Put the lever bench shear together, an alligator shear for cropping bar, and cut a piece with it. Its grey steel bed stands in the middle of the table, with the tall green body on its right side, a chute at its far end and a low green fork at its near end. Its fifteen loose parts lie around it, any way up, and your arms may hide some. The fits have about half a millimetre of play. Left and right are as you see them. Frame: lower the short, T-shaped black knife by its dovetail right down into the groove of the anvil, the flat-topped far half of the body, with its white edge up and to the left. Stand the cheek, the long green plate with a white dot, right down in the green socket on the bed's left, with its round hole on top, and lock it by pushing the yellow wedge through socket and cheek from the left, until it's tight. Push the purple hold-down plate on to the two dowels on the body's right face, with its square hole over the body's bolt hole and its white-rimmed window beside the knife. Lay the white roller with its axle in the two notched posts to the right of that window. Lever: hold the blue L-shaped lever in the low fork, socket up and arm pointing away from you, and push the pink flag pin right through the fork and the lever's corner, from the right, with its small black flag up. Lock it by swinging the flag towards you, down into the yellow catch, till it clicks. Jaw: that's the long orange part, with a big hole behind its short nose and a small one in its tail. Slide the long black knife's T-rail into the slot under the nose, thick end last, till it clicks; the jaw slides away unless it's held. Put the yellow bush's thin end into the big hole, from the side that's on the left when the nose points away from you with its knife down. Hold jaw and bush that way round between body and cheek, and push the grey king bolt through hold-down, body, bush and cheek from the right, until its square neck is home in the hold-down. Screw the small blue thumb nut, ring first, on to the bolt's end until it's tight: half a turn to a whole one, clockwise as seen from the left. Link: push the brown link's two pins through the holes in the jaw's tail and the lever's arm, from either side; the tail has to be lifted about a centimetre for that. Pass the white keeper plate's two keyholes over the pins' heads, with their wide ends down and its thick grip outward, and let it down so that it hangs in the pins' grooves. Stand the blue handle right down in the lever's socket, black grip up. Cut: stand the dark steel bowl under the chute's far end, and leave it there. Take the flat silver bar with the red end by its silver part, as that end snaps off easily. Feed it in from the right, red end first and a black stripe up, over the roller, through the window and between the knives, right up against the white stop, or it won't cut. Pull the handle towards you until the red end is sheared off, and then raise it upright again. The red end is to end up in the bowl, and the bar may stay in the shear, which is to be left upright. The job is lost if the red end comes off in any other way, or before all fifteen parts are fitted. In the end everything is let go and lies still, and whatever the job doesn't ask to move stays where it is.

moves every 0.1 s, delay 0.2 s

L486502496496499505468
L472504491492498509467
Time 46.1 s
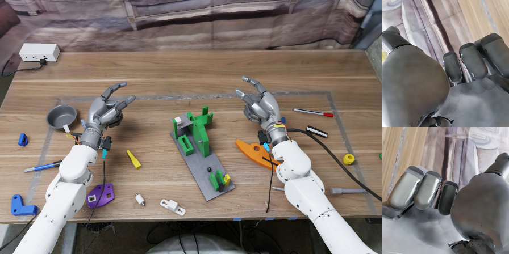C555 R537670401411480540471457415094e591657262 L453675396591498542462540583095e418654254

L469502491492498509490
L471502490492499509500
L469504489491499511500
L471503490492498510500
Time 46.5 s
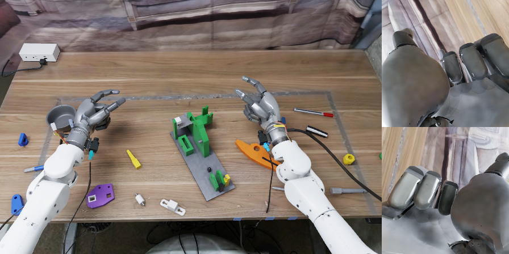C555 R537670401411480540471457415094e591657262 L444677393589511544456545578061e410649249

L471502490492498509500
L469504489491499510500
L471502491492499510500
L471501491492498510500
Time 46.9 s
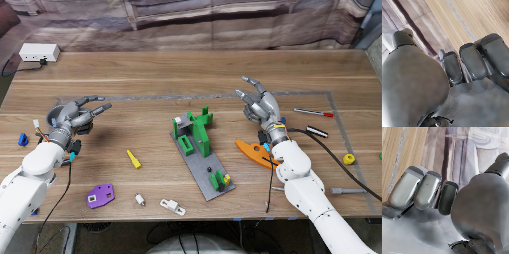C555 R537670401411480540471457415094e591657262 L432679389586528543448549570061e401642245

L468503490491498510500
L471503492493498509500
L471502491492499510500
L469504489490499511500
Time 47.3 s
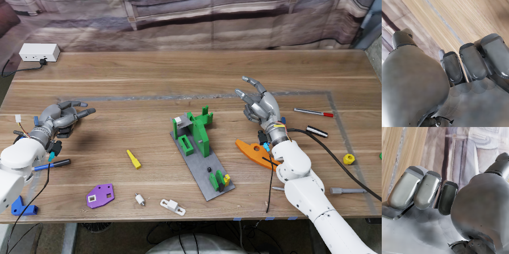C555 R537670401411480540471457415094e591657262 L420680385580545541440550563061e394633243

L471502492492498510500
L472502492493498509500
L469502491491498510500
L472501493492499509500
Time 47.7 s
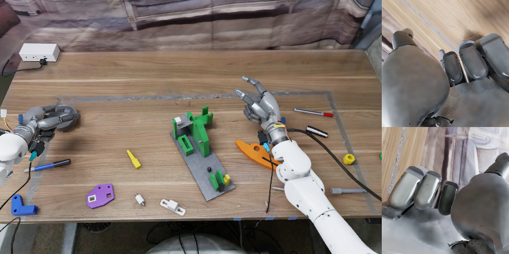C555 R537670401411480540471457415094e591657262 L409682380572560536432549555061e389625243

L473500494493499509500
L468504491491498511500
L470503492492498510500e499495505
L471501493492498509500e500498506
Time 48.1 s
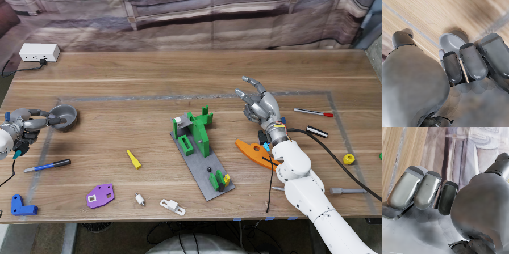C555 R537670401411480540471457415094e591657262 L397684376563573529425546547061e387619245

L470503492491498509500
L472501494493498508500
L472501493492498509500
L468504491490498510500
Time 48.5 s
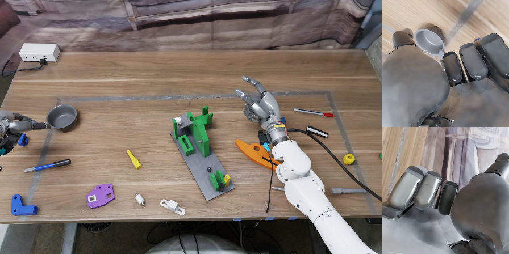C555 R537670401411480540471457415094e591657262 L385685372551583520418541539061e386616248

L472502493492498509500e502500510
L472503493492498509500e503502510
L472505491491498509500
L474503493492498508500
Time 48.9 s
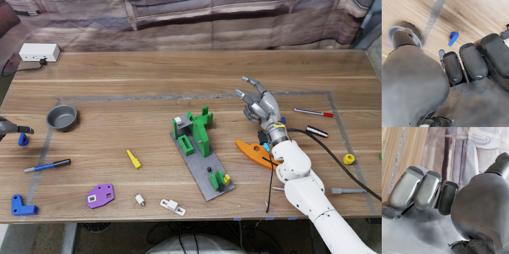C555 R537670401411480540471457415094e591657262 L373687368539592510412534532061e386613252

R504499485500495500500 L475503493492498508500
R507498471500490500500 L472504492492498509500
R511499467500489500500 L472504492492498509500
R510499466500488500500 L473505492491498508500
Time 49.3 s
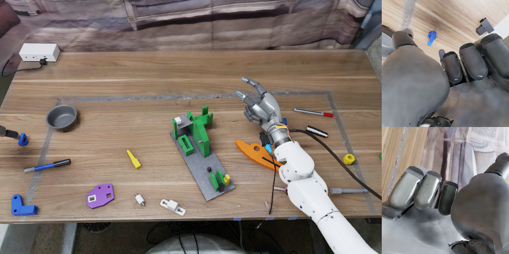C555 R537670397409479536476457413094e594657260 L361688364527596499407527526061e387612257

R510498464500488500500 L472506492491498509500
R510498466500489499500 L472505492492498509500
R509499466500488499500 L473506491491498508500
R510498466500488500500 L472505491491498509500
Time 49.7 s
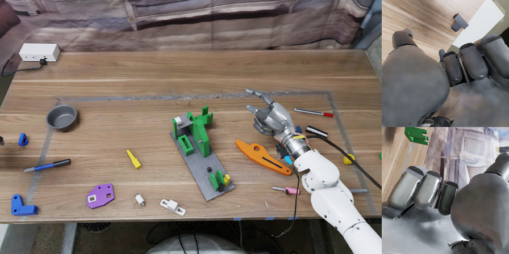C555 R542669383404480519491457410094e603654254 L349690360515598487404517521061e388612262

R510498469500490500500 L475505493492498508500e508507513
R506499481500494500500 L486504495495499505500e506507508
R505500484500495500500 L490505496496499503500
R505499483500494500500 L486503496496499504500
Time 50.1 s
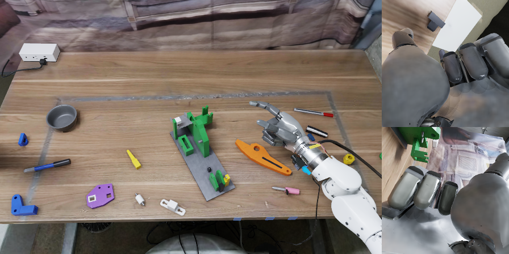C555 R545668371402480504505457410094e610650249 L339691356504597476402508517061e390613268

R506500485500495500500 L487503496496499504500
R505500488500496500500 L490502497497499503500
R504500490500497500500 L493502498497500502500
R503500492500497499500 L493501498498500502500
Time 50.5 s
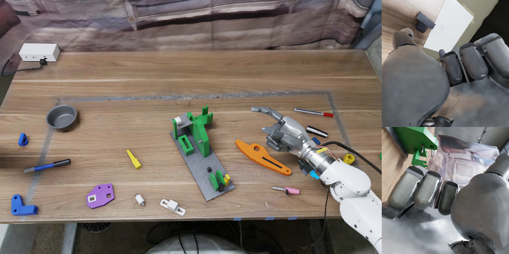C555 R547668365402479497512457410094e612648248 L334692354499596470401504516061e392614270

R503500492 L494501498498500502500
R503500493500498500500 L494501498498499502500
R502500492500497500500 L495501499498499502500
R503500494 L495501499
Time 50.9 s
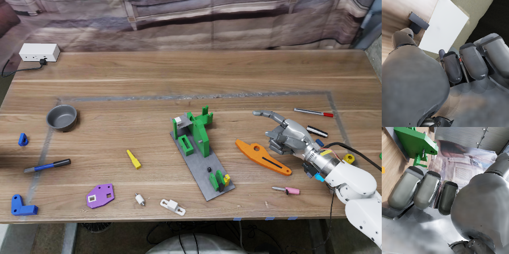C555 R548667361402480493515457411094e614647247 L331693353497594467401502515061e393614272

R503500497 L497501500
hold
hold
hold
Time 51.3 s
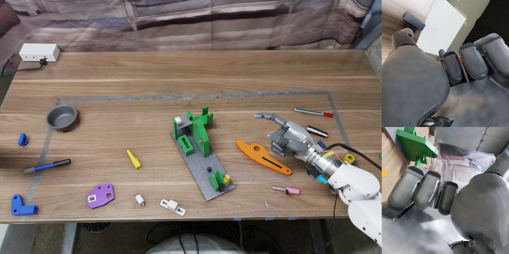C555 R549668360402480491517457411094e615646247 L329693353495594466401500514061e394615273

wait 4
L502508498505500500500
L503515496509500499500
L501514492506500499500
L499511493504500499500
L499510496504500499500
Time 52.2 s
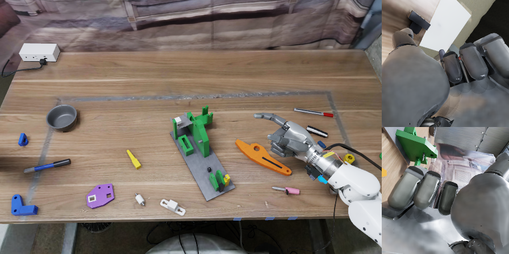C555 R549667359402480491517457411094e615646246 L331697353496596473401500515061e393616269

L499511495503500499500
L500509496502500500500
L499507497502500500500
L500508497502500500500
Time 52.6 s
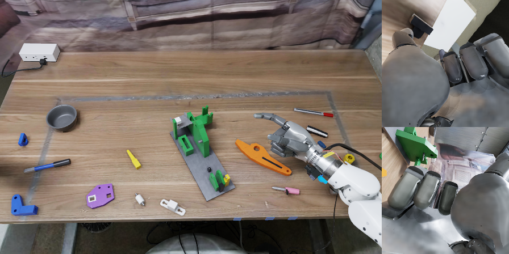C555 R549667359402480491517457411094e615646246 L331700352497598478401500515061e392618266

L501508497502500499500
L502508497502501499500
L501504498
L499501498
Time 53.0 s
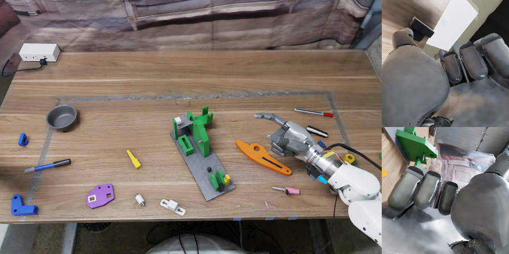C555 R549667359402480491517457411094e615646246 L330703351497598481401500515061e392620264

hold
hold
L498499499
L498499499
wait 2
